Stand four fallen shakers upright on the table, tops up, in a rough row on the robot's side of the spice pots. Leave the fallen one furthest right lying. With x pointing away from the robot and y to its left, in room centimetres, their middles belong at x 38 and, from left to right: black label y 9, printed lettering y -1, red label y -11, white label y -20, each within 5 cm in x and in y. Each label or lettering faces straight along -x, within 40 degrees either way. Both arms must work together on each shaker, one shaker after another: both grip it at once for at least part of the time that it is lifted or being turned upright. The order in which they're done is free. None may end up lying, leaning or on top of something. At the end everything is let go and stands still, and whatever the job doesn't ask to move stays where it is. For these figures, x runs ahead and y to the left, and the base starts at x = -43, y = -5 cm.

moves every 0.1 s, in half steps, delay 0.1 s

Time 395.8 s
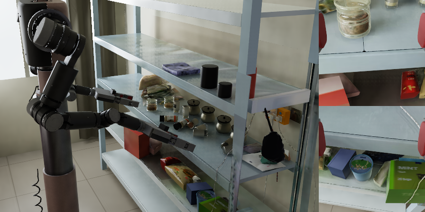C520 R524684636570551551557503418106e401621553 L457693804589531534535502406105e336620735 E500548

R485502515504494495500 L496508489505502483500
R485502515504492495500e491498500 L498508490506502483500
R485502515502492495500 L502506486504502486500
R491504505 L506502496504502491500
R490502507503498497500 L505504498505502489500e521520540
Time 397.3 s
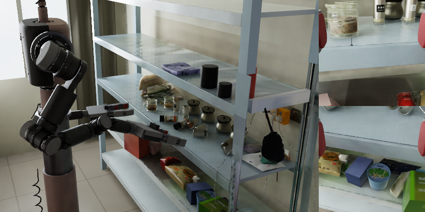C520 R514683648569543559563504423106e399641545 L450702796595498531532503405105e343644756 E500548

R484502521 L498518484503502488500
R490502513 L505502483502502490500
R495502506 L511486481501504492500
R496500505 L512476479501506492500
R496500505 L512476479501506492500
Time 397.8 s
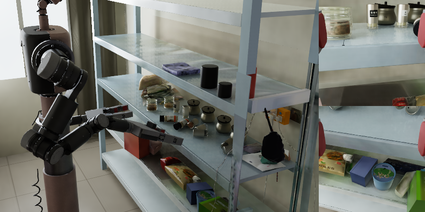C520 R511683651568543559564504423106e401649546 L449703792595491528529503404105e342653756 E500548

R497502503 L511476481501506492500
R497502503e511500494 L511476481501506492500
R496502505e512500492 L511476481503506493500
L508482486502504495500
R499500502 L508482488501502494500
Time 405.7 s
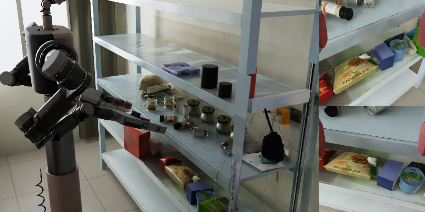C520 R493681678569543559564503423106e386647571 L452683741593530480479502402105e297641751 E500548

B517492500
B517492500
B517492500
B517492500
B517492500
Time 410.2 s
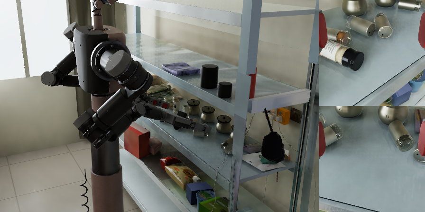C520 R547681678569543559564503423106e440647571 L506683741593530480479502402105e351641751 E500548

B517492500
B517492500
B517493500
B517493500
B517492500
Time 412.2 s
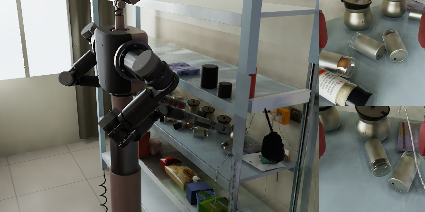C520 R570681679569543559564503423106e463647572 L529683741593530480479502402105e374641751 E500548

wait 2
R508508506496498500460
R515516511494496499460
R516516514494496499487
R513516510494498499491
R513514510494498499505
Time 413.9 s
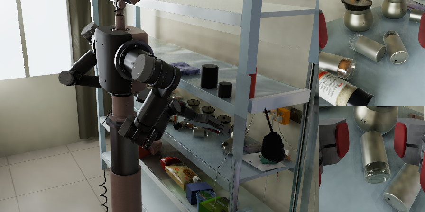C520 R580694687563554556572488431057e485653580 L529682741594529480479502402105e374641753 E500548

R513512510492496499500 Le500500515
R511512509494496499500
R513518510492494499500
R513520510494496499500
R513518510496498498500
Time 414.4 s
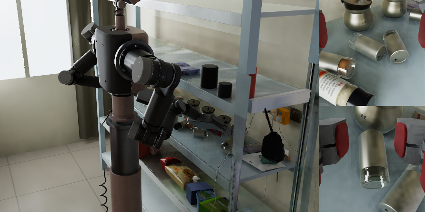C520 R583698690561558555575482436057e494653582 L529682741594529480479502402105e374641754 E500548

R511520509e527500499
R509522509e527500499
R510522507
R509522509
R510520507 Le501500513
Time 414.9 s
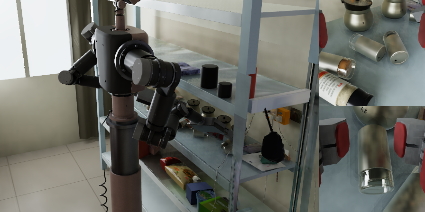C520 R586704692561558554575481437056e499653582 L529682741594529480479502402105e374641755 E500548

R508518506 Le501500513
R507518505
R507516505
R504510502500500500481
R502504501500500500481
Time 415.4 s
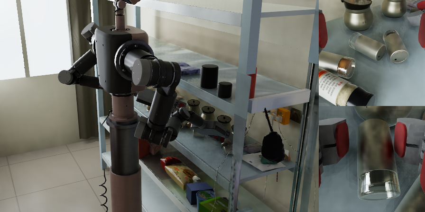C520 R588709694561558554575481437049e500652584 L529683741593529480479502402105e374640756 E500548

R502502501499500502507
hold
R489500504500494500500
R478500510500488500507
R475500511500488500500
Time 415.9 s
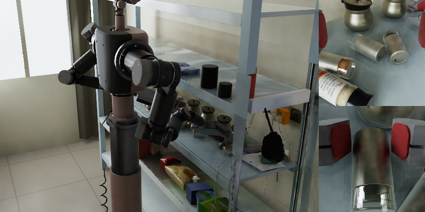C520 R587709695559558556577481439037e501652583 L529682741594529480479502402105e374640756 E500548

R479500508500490500500
R479502508500486500500
R476502509500484500500 Le501500512
R476502509498484499500 Le501500513
R478500510500484500500
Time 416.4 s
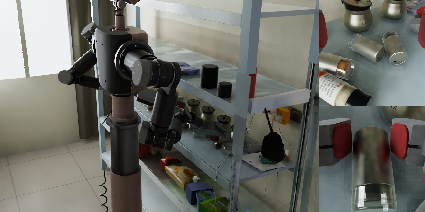C520 R580709698551558563584481449037e505653577 L529682741594529480479501402105e374640757 E500548

R479500508500484500500
R477502507498484499500e545492472 L499502497
R476502509500486500500e544492476 L506504487502502501500
R478500510500486500500 L514504478
R476500509500488500500 L517502477501502503500
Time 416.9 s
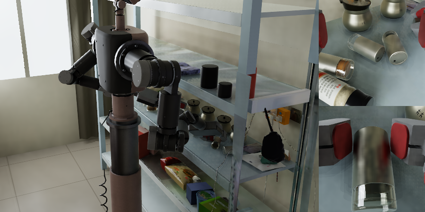C520 R573709701541558570591481462037e513652571 L530682740593530480478502402105e375641757 E500548

R479502508498488499500 L513502480
R486492498500494500528 L513500480
R492480488503500499528 L516504479499502502500
R491480485503500497506 L517504477e520512504
R491482485503500497500 L517502477501502503500
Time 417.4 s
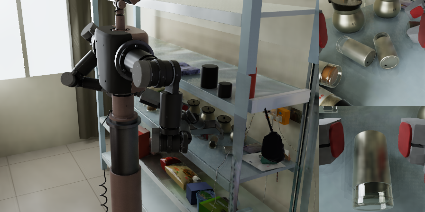C520 R569706701537557573593481468063e516651567 L534684734592532479477502403105e379644754 E500548

R491482485504500500500 L514504478
R490484487e502498477 L515500481502502501500
R493484486503500499500 L510500487
R493480486503500497500 L506500492
R492482483503500497500 L505502494
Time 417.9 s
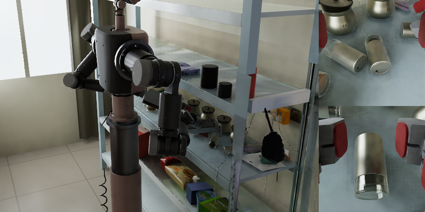C520 R567700697538554575592480467059e514651561 L538684729591534477475502403105e383646754 E500548

R491480485 L507500494
R492482483503500499500 L507500494500502500500e510504513
R494484489 L504502495e509504515
R492484488503500499540 L504502495
R493480486505500498540 L505500494501500503500
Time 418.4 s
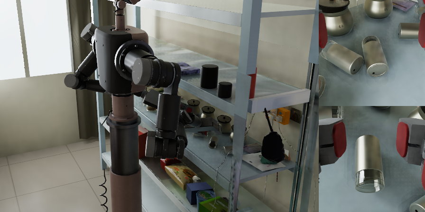C520 R565695693539551577592480466075e511651555 L539685727591534477474502403105e385647754 E500548

R491482485503500499518 L506500492
R492482483503500499506 L508498492
R491478485505498498500 L507500494
R492486488 L506502496
R490490489505502504500 L511502490502502501500e514506513
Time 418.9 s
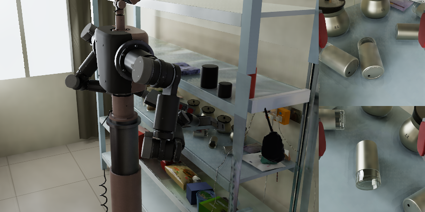C520 R563689689540547579592480466106e507651550 L540685725591535476474502403105e387648753 E500548

R482490487509504509500 L514502482e522508514
R478492486509506510500 L516500479502502501500
R482494487507506510500 L515502481
R481492489510504511500e476496480 L517500481499502502500
R480492487511506514500e470494478 L515502481
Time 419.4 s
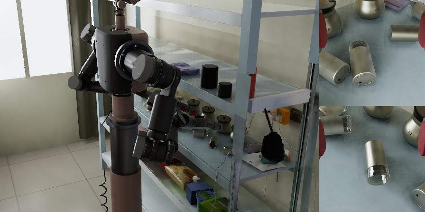C520 R558686686539543581592489461106e500650545 L544686720589537475472502404105e392650754 E500548

R481492485511506514500 L517500481502500501500
R480492487513506515500 L517502481
R482494487513506515500 L517500481502502501500
R482492487513506515500 L517502481e525506502
R482492486511506514500 L517500481502500501500
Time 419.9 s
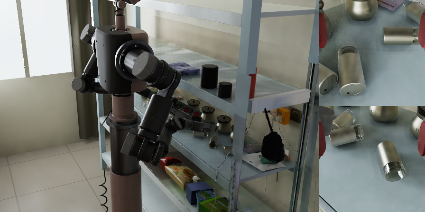C520 R553683683538538584590507456106e490648540 L548686714588539474470503405105e398652752 E500548

R482492487511504516500 L516502483501502503500
R482492487512504516500 L519500482
R482492487513506515500 L518500484e521504483
R482494486512506516500 L515500485502500501500
R482492486512504516500 L515500485
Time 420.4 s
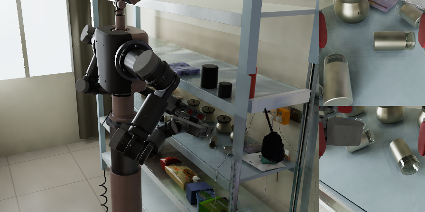C520 R548680679537533587585525454106e479645537 L552688708587541472468503405105e404654750 E500548

R482490486513504515500 L517498486499500502500
R482492487512504516500 L514500489501500503500
R482494487512504516500 L513500490e514502484
R482490487511504516500 L512500492500500500500e512502483
R482492486511504516500 L511500494499500502500
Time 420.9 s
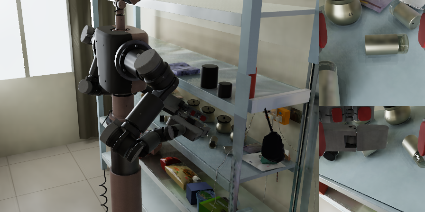C520 R542677676536528589579543455106e472641534 L555688703585543471466503406105e409654748 E500548

R482490487512504516500 L511500496501500503500
R483494488512502516500 L510500498
R485494489512502516500 L510498498502500501500
R489492491512504516500 L509500500
R487494490512502516500 L511498500502500501500e507500484
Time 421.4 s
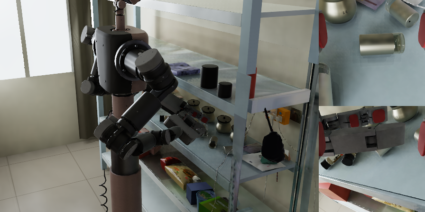C520 R538674673535522591569559459106e467637532 L556689701584546470465502406105e413654747 E500548

R489496491512502516500 L508500501e508500482
R490496493511502516500e489494500 L508498501499500502500
R492496494510502517500 L508500501
R492500492511502516500 L509500504e507500485
R494498493512502516500 L506502505502498501500e506500483
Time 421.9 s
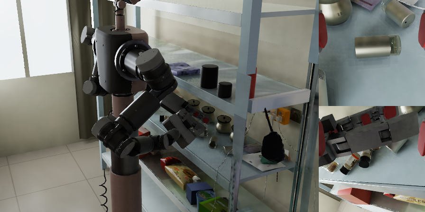C520 R534672671533517593558574466106e465635530 L558688699582547468462503407105e416654745 E500548

R496498494512500518500 L507500503501500503500
R495498496512500518500 L509500504
R495498496511500516500e500500500 L508500506502498501500e508498486
R495498496511500516500 L506500505e509498484
R498500495511502516500 L509498504499498502500
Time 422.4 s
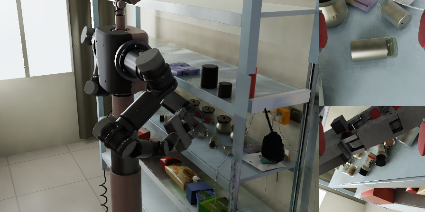C520 R532671670530512595544586475106e466634529 L559688697581549467460503408105e419654743 E500548

R499498497512500518500 L508502506501500503500
R499498497512500518500 L508500508e510498487
R499500497511500516500 L508502508e503498477
R499500497511500516500 L508502506501496503500
R501500498507500510500 L507502510
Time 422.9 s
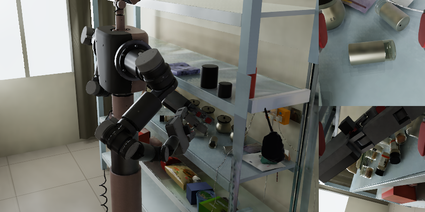C520 R531671669529506596529594485106e469635528 L559688696579551466459502409105e421654741 E500548

R501500498505500509500 L507500510
R501498498507500514500 L504502511
R501500498506500511500 L505500513
R499500497507498510500 L506502511
R499500497510498513500 L504502511e495498487
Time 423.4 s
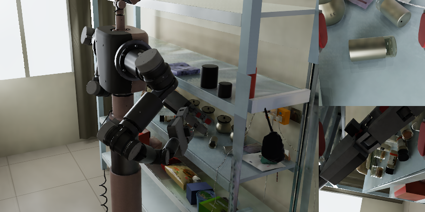C520 R530670668528503596519598491106e471635527 L559689696579552466460502409105e421653740 E500548

R501500498506500511500 L501500507e494498484
R501500498505500509500 L502500505
R501498498507498510500 L501500503
R501500498506498511500
R499500497506500511500
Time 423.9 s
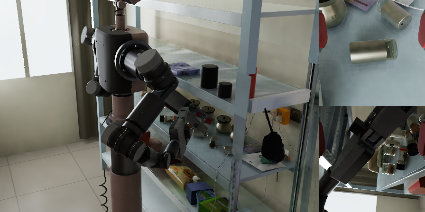C520 R530670668526500597509600498106e475636527 L560688696579551467460502408105e421653738 E500548

R500500500505500509500
R502500501
hold
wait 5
L507510499
L511520494
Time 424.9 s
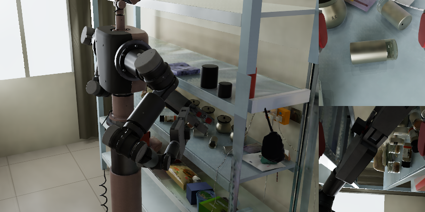C520 R529670668525498597504600501106e476636526 L560689696579551467460503408105e421653738 E500548

L511522494500498500500
L511522494
L511522494500498500500
L511522496
L511522496498498499500
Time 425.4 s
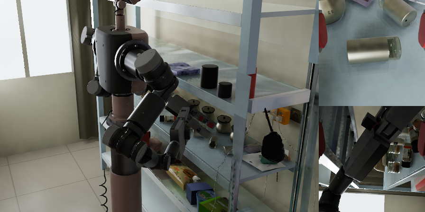C520 R529670668525498597504600501106e476636526 L563694695580551468461503408105e422653735 E500548

L511524496
L509524495499496502500
L508524497
L509524495e508502512
L508526497e507502514
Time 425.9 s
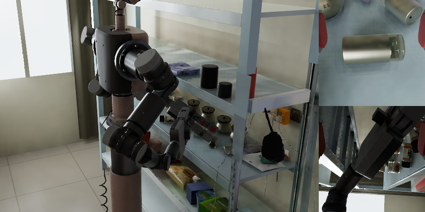C520 R529670668525498597504600501106e476636526 L566700693580551469464501407105e423652733 E500548

L505524498
L505524498
L505524498
L504524500
L504522500e506502511
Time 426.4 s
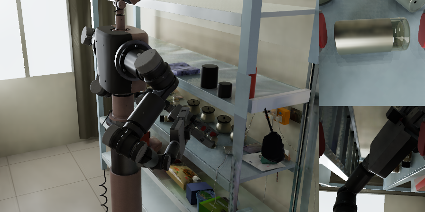C520 R529670668525498597504600501106e476636526 L567707693580551469463502407105e425652733 E500548

L504518500e507502514
L504510500503498499460
L503504499500498500460
L504502495500500500460e508504517
L507500499500500500460e511504520
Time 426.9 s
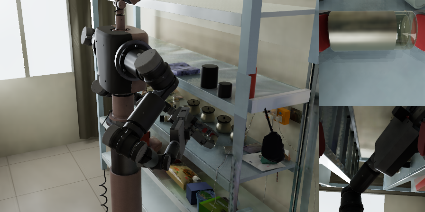C520 R529670668525498597504600501106e476637526 L569710693581551471465502406067e426651734 E500548

R499502502501500503500 L503488499500502500460
R498502505504500506500 L498476499500500500460
R495500506504502506500 L498472499
R498500505502502505500 L498480499
R498502505508500512500 L494482499498500499490
